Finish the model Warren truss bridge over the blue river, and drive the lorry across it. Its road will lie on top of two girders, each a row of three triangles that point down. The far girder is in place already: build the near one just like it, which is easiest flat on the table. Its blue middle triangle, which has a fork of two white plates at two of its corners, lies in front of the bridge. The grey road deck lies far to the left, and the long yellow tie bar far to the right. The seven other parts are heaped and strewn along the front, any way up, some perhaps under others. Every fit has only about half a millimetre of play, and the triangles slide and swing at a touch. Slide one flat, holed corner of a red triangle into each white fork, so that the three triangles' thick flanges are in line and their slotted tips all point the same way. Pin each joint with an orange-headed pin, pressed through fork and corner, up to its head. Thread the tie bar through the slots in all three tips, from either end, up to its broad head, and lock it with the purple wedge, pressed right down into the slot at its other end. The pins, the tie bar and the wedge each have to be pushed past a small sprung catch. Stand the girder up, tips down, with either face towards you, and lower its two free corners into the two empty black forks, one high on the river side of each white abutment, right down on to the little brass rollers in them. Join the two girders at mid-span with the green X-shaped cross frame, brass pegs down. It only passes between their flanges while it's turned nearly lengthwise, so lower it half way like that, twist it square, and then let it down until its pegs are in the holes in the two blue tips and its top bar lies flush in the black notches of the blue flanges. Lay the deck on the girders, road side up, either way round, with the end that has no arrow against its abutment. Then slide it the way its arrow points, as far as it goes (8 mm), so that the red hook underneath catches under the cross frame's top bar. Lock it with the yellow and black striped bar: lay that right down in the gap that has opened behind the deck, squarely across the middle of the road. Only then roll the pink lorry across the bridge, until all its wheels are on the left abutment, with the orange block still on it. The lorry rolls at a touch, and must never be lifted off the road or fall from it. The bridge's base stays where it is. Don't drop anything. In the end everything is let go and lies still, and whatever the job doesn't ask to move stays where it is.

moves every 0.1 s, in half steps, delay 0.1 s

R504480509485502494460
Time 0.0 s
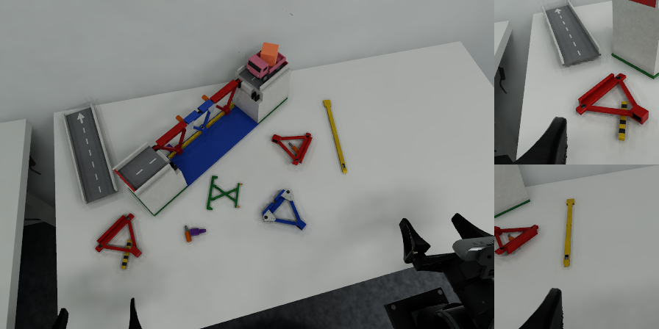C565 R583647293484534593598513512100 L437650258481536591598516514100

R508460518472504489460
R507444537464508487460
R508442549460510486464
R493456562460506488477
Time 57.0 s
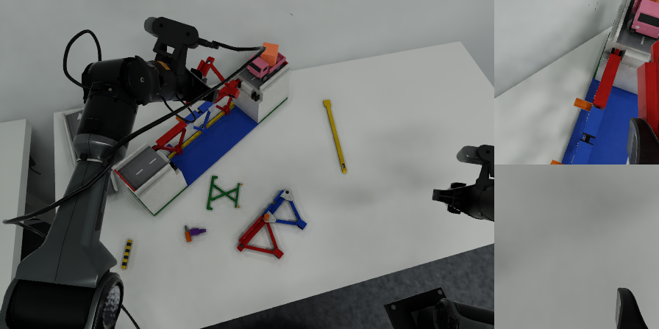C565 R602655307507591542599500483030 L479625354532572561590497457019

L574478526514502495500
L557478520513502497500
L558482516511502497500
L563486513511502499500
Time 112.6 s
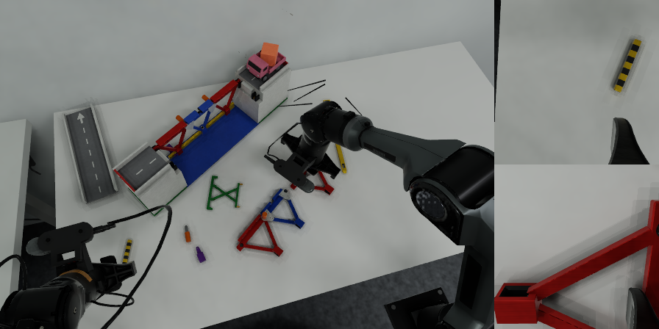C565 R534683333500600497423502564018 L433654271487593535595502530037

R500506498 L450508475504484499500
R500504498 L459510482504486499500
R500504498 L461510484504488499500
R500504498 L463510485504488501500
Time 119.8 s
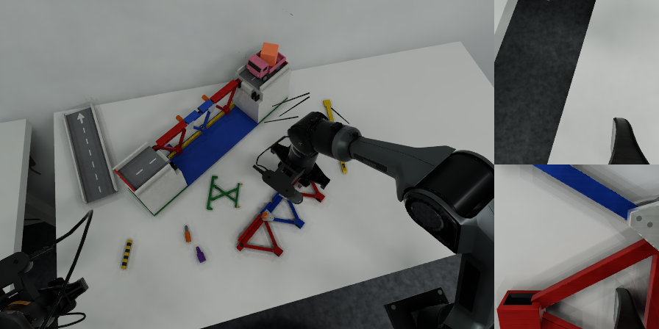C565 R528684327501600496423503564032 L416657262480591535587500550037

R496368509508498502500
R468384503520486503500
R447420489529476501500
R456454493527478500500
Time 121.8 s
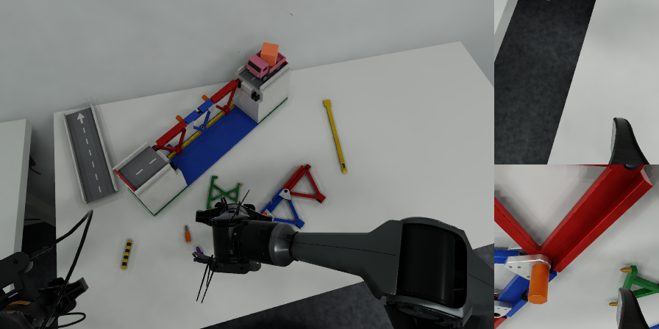C565 R492674303499590545400497505028 L416657262480591535587500550037

R422466491531472508500
R435464496525478506500
R434464494525478508500
R433464496525478508500
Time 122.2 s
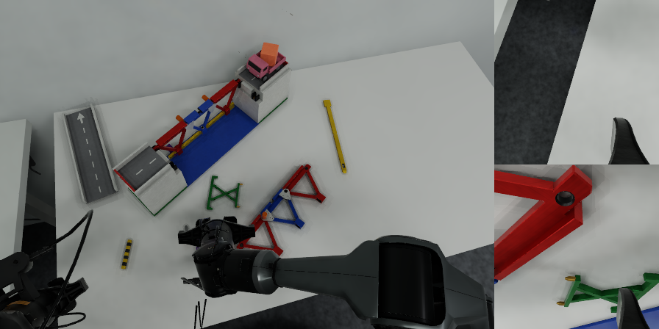C565 R483675299493584553401498490028 L416657262480591535587500550037

R435464496525478508500
R450462502521484507500
R455460507517488508500
R459460508517490508500
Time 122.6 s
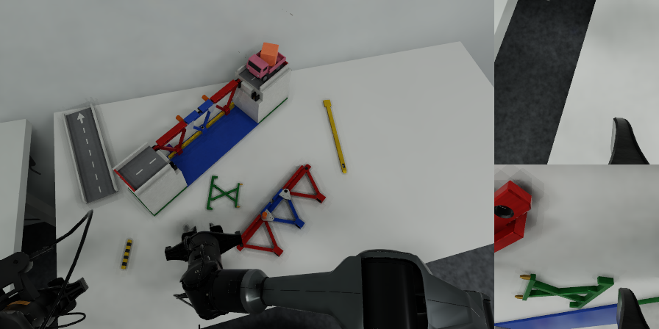C565 R476675295487579559402500478028 L416657262480591535587500550037

R459460508517490508500
R463460509517490508500
R467460510515492508500
R470458511513494507500
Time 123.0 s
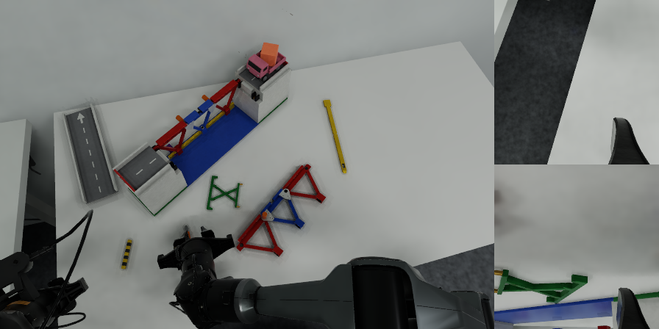C565 R472676293483576562404502472028 L416657262480591535587500550037

R470458513513494507500
R470458513513494507500
R474458514513496507500
R479458518510498509500
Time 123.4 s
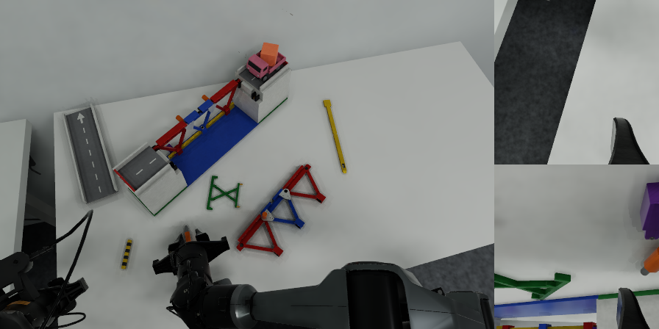C565 R469676292480575564405503468028 L416657262480591535587500550037

R485458519508500508500
R486458521508500508500
R486458521508500508500
R487458519508500508500
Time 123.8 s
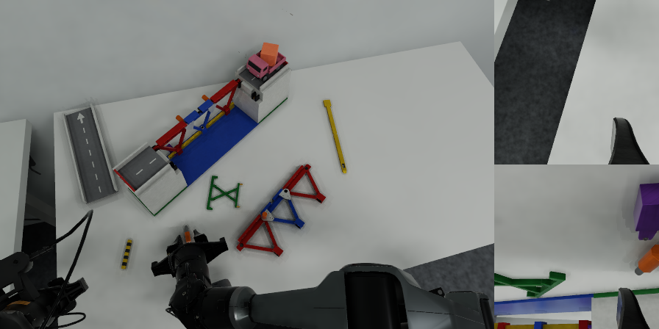C565 R469676292480574564406503467028 L416657262480591535587500550037

R489462518506502508500
R492470515505502505500
R496482509
R499492504
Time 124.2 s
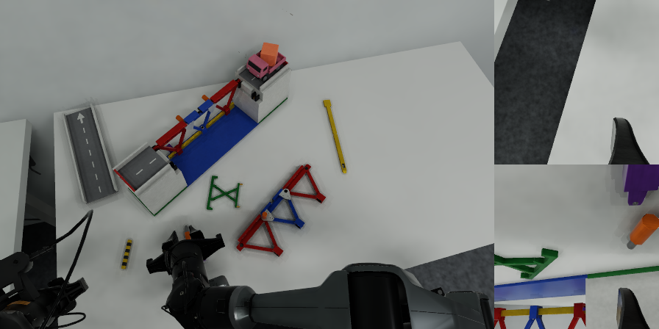C565 R467672293477571566406501466028 L416657262480591535587500550037

R501498502
hold
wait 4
R501520502498510500500
R503536503498518501500
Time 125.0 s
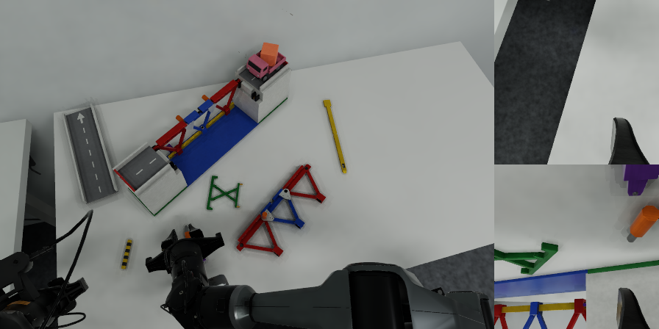C565 R467671293478571567406501467028 L416657262480591535587500550037

R506540501498518501500
R507544498496512499500
R503540497498506500500
R501532494
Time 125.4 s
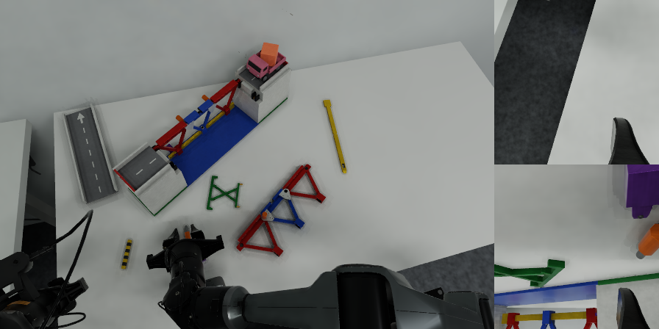C565 R467675294482571568403501474028 L416657262480591535587500550037

R501528496
R499528498
R499524498
R499526496
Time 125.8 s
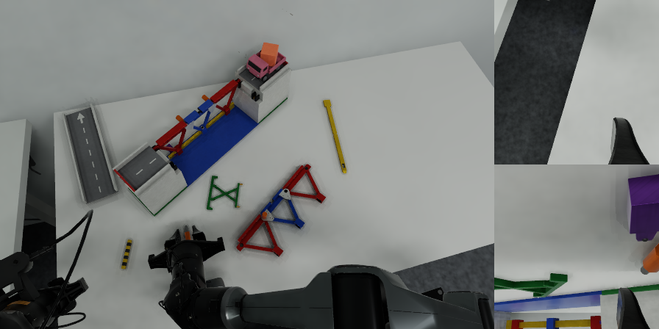C565 R467678295483571569403500476028 L416657262480591535587500550037

R497528497
R497526497
R495526497
R493526496
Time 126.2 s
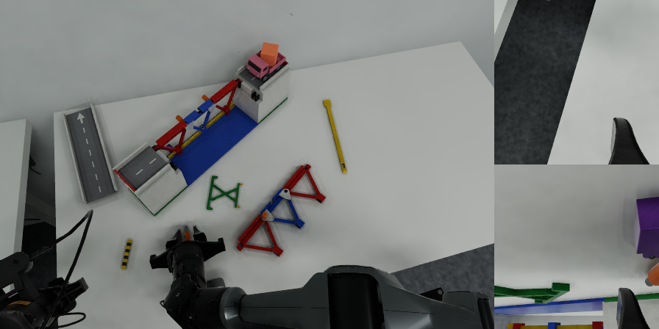C565 R468680295484570569403501476028 L416657262480591535587500550037

R491522496
R491518496
R493514496
R493512496
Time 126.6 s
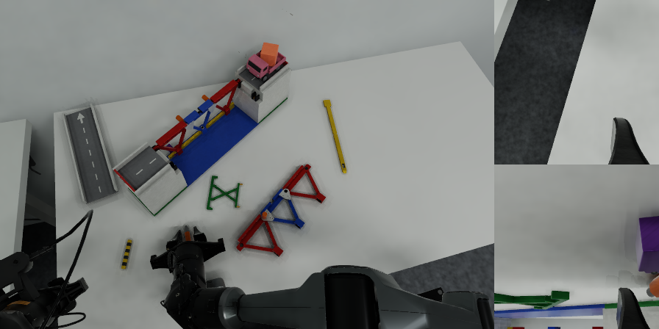C565 R467681295484570569403501476028 L416657262480591535587500550037

R493514494
R495512495
R497506497
hold
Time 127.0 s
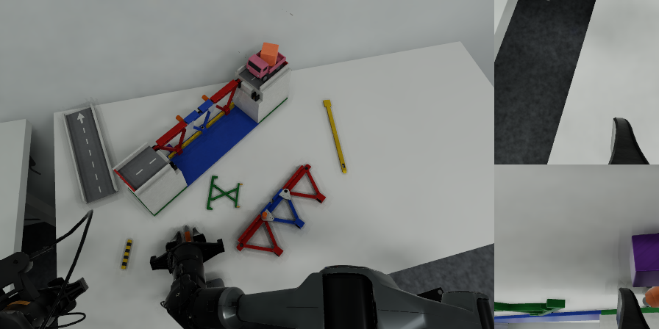C565 R467682295483571568403500476028 L416657262480591535587500550037

hold
hold
hold
R500502500499500498472
R500502498499500498472
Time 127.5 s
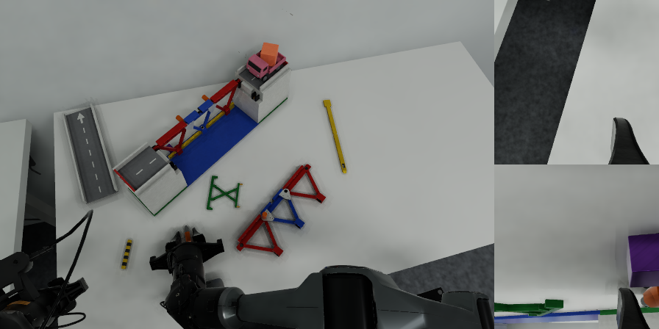C565 R466682295483571568403500475013 L416657262480591535587500550037

R502502499500500500487
R504502499500500498491
R504502499499502498491
R504502499500500498491
hold
R504502501
R505472503500502502491
R507442506497504503491
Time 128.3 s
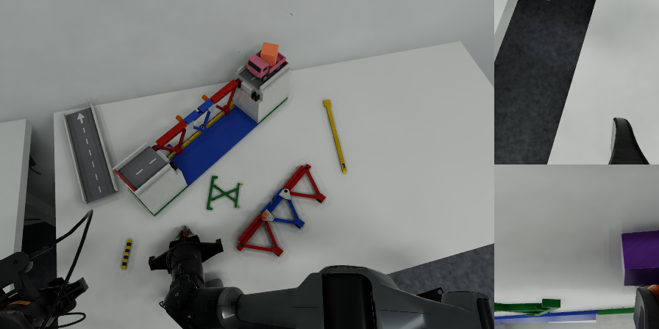C565 R466682295483571568403500475009 L416657262480591535587500550037

R506430524494510515491
R505428545493516527491
R510444560491522537491
R507458562489522543491
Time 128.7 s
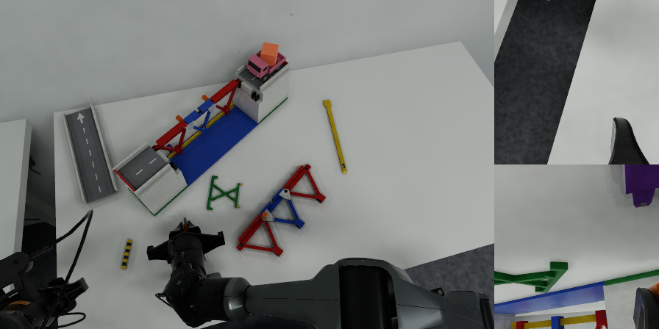C565 R468674298481572567402492481009 L416657262480591535587500550037

R508464560489522545491
R506466557489522545491
R509466556487522544491
R511468554485522544491
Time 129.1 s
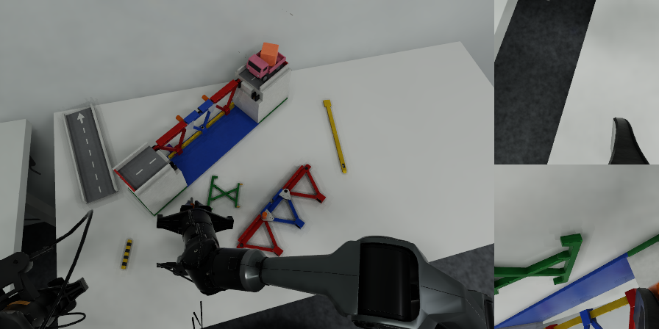C565 R470670308475572565405470497009 L416657262480591535587500550037

R516468553483520543491
R519470550483520543491
R521472546483522543491
R522472545481522543491
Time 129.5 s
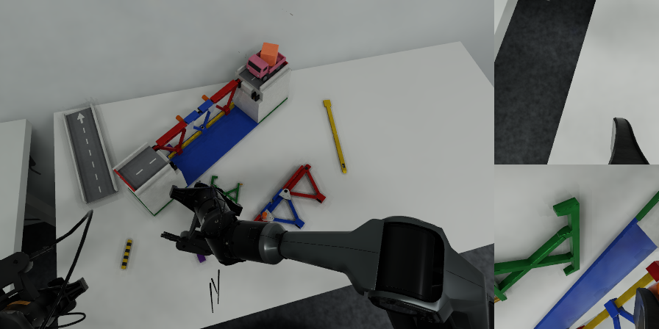C565 R474667317468572562414450513010 L416657262480591535587500550037

R525474541479522542491
R528476538480520540491
R531478532480520540491
R532478530478522540491
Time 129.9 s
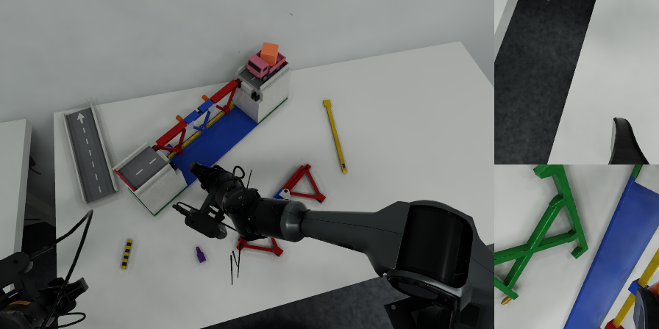C565 R481666325461571558431435533010 L416657262480591535587500550037

R533480527476522539491
R534480523474522539491
R537482517474522537491
R537482515472520536491
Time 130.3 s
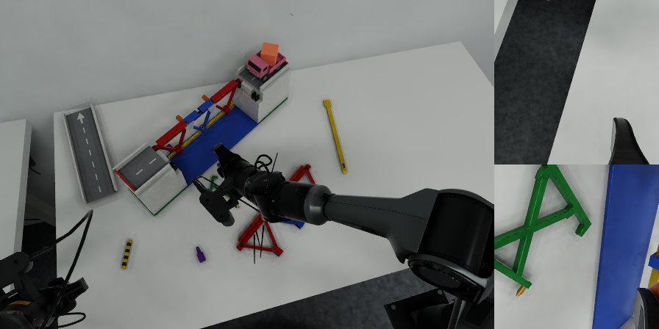C565 R487665329456571555448430549010 L416657262480591535587500550037

R538486512472520536491
R539486508471520536491
R538488503471522534491
R539488499469522534491
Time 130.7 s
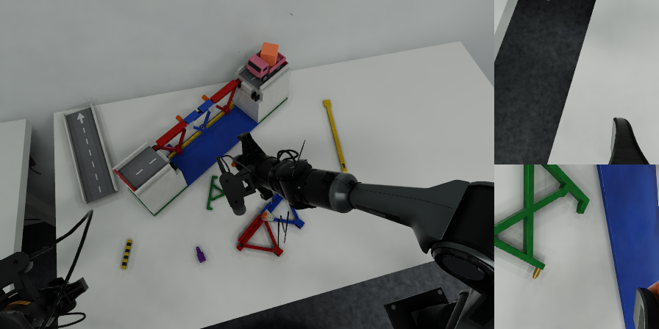C565 R496664331450571549471433568010 L416657262480591535587500550037

R530488497475518527491
R519488497483512520491
R511488497487508518491
R509488496488508516491
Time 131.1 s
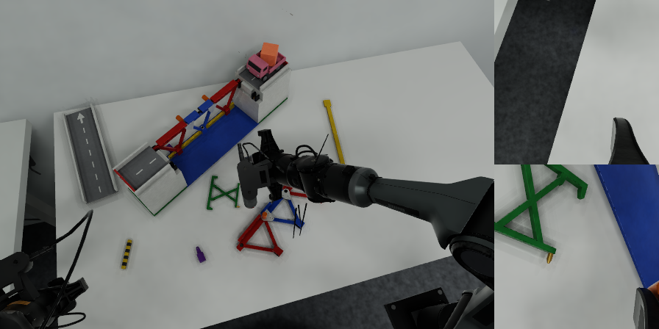C565 R501665331447571546484439577010 L416657262480591535587500550037

R518490492481512520491
R529492491473518524491
R536494486469522527491
R539494483467522527491
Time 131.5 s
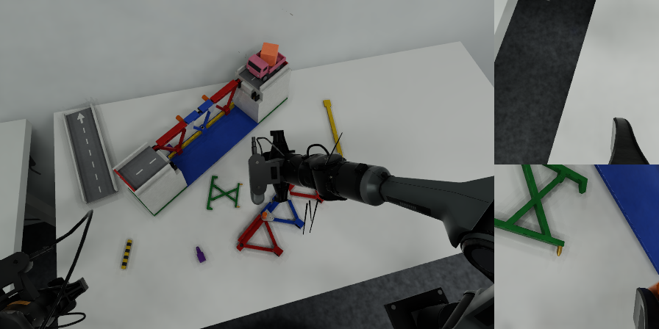C565 R506665330444571542498448586010 L416657262480591535587500550037

R538494479465520526491
R537494476465520526491
R536496472463520524491
R536498470463520524491
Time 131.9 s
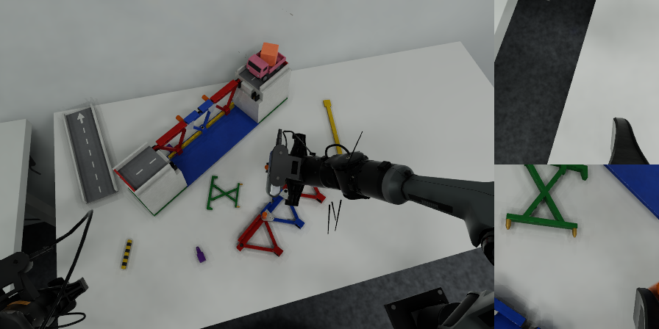C565 R513666327441572536514464592010 L416657262480591535587500550037

R535502465461520523491
R533502465464520522491
R521498474473514516491
R515500481481510512491
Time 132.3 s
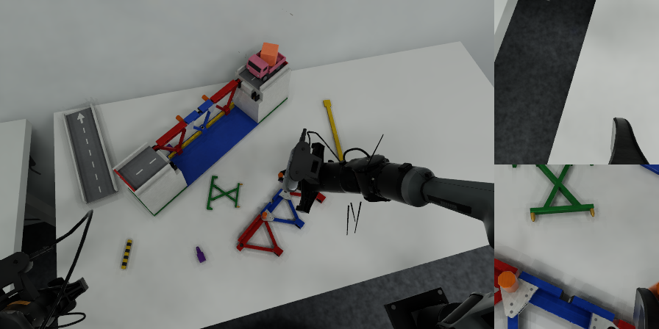C565 R519668322437572529529486595010 L416657262480591535587500550037

R513504482483508510491
R512506484485508511491
R509504488487508509491
R503504495492504508491
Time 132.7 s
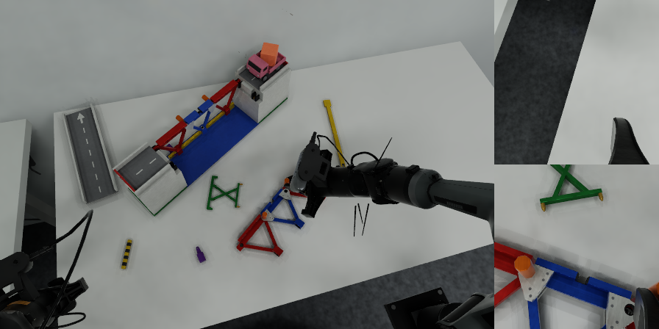C565 R522669320436572526534496594010 L416657262480591535587500550037

R500506498497502505491
R499512498
R499516498
R498512500
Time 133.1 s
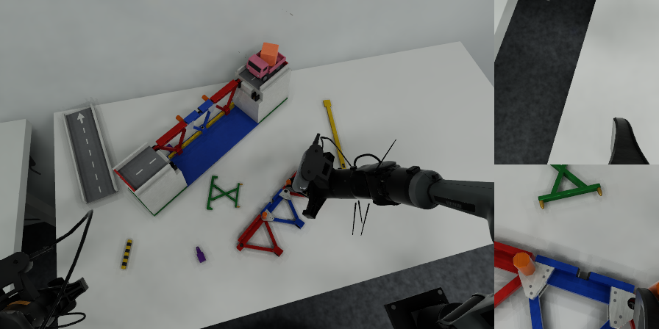C565 R523671320435572526537499593010 L416657262480591535587500550037

R496506499
R497500497
R497498497
R497498497
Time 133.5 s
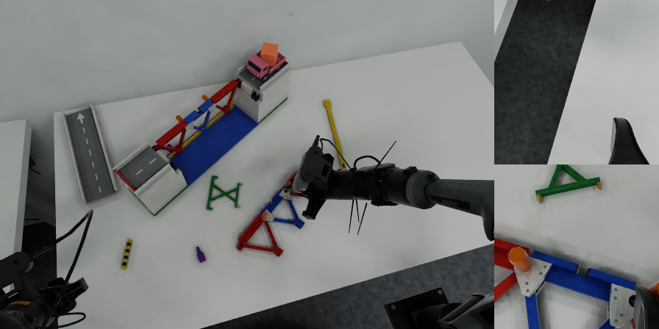C565 R523673320436572526537499593010 L416657262480591535587500550037

R497498497
R497498497
hold
hold
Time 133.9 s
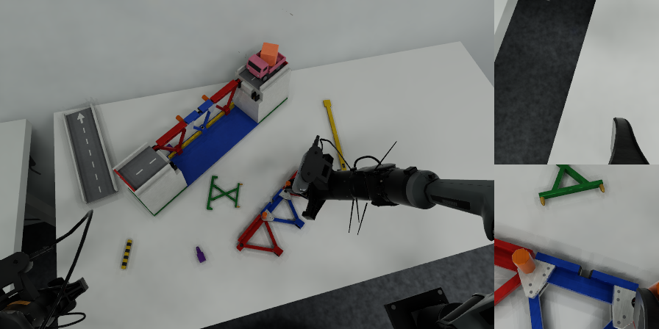C565 R523672319435571526536499593010 L416657262480591535587500550037

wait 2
R500506500
R500510500500502500491
R502512500
R500512498
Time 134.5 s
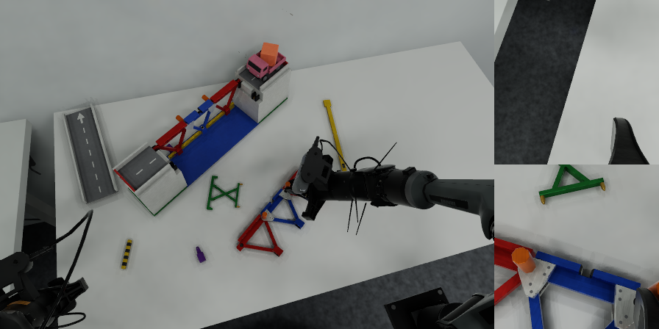C565 R523673319435571526537500593010 L416657262480591535587500550037

R500512498
R498512500
R498508500
R500506500
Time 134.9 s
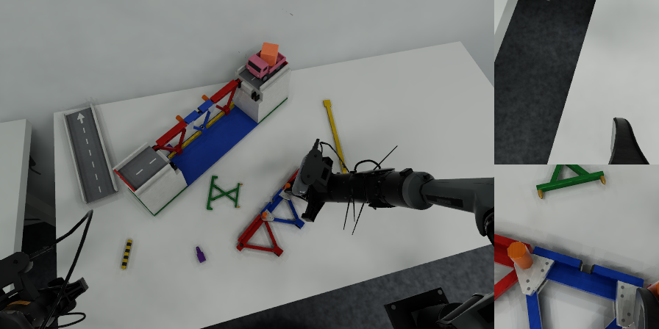C565 R523675319434571526537500593010 L416657262480591535587500550037

hold
hold
hold
hold
